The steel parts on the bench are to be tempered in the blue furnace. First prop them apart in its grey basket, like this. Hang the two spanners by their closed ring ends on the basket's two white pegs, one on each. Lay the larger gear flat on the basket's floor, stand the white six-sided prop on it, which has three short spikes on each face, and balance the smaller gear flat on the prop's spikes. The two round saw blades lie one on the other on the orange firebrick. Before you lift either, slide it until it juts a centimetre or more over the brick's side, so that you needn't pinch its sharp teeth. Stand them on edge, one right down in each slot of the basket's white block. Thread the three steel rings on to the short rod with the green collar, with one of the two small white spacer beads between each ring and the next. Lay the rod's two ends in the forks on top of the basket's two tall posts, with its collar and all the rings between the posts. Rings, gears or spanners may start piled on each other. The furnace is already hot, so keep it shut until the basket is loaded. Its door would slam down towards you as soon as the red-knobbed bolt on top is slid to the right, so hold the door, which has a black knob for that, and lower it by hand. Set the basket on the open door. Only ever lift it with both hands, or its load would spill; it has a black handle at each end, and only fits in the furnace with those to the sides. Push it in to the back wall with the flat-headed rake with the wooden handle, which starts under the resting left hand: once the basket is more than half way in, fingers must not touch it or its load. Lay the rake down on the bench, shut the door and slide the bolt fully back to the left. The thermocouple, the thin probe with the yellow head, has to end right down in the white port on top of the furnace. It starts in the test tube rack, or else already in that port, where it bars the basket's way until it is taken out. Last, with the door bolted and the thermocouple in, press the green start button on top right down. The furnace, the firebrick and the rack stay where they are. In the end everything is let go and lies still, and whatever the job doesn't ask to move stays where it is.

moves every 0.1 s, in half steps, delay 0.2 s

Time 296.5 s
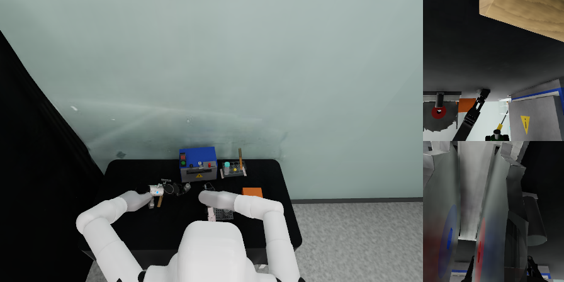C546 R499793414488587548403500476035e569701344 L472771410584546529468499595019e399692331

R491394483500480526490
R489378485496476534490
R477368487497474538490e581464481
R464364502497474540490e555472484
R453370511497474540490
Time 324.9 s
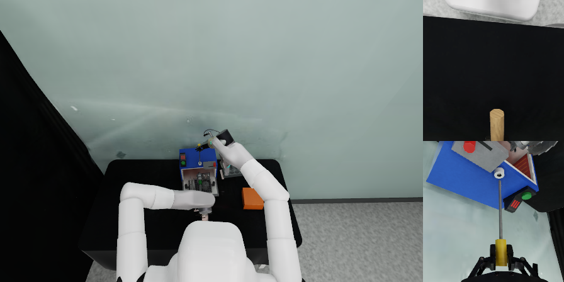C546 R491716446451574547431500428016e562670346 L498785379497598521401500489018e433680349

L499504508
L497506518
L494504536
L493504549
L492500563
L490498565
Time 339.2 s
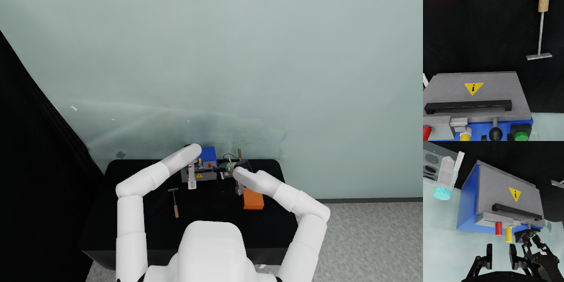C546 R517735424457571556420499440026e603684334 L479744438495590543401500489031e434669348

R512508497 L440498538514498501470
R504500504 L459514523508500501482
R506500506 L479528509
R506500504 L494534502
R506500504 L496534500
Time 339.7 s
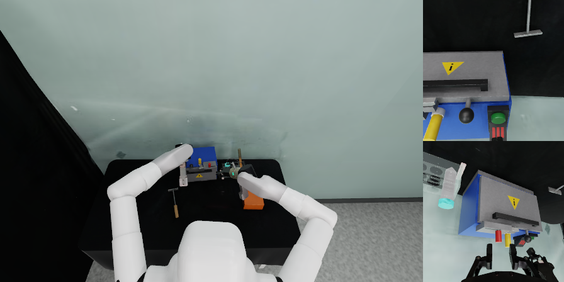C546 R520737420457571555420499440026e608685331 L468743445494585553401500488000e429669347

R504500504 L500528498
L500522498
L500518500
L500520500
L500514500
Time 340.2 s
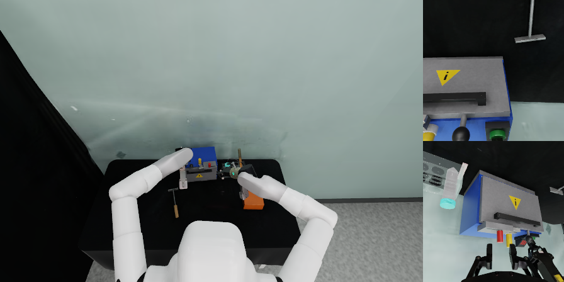C546 R521738421457571556420499440026e608685331 L467749445494585552401500488000e429672348

L500508498
L500508496
L500508496
L500488496
L500466496
L499440492
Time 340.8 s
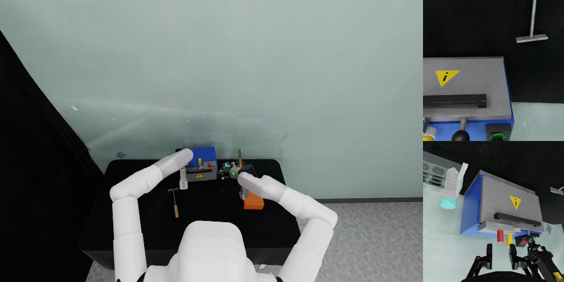C546 R521738421457571556420499440026e608685331 L467750446494585553401500488000e429672348

L501424488
L505420480
L506420474e471472482
L505434480e475480486
L505450486
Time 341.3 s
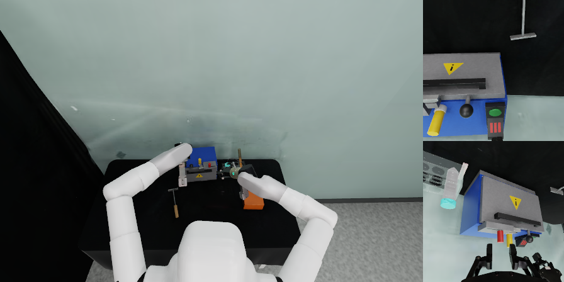C546 R521738421457571556420499440026e608685331 L467736441493585552401499488000e426666345

L501474492
L502486498
L500496500
hold
L500496500
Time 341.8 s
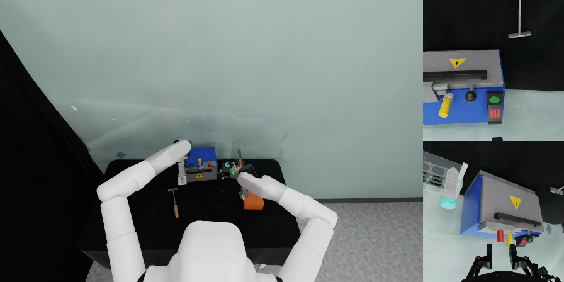C546 R521738421457571556420499440026e608685331 L468729439494585552401500488000e423663343

L500496500
L500496500
hold
hold
hold
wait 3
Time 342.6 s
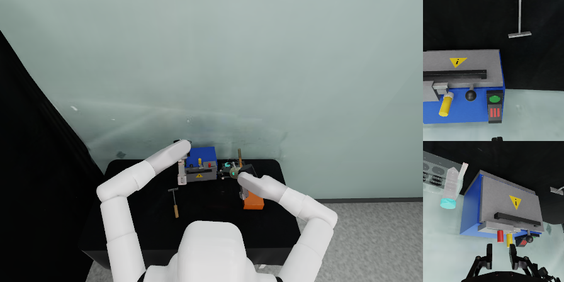C546 R521738421457571556420499440026e608685331 L468728439494585552401500488000e423663343

hold
hold
hold
hold
hold
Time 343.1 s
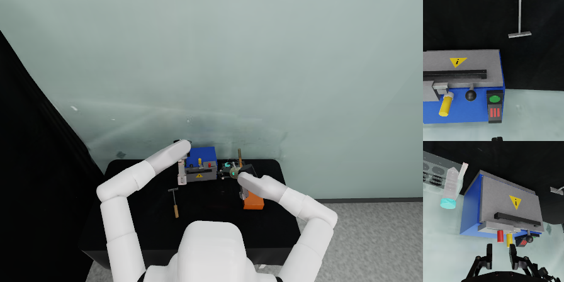C546 R521738421457571556420499440026e608685331 L468728439494585552401500488000e423663343

hold
hold
hold
hold
hold
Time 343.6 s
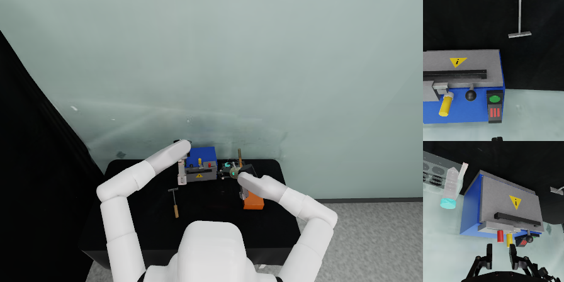C546 R521738421457571556420499440026e608685331 L468728439494585552401500488000e423663343

done
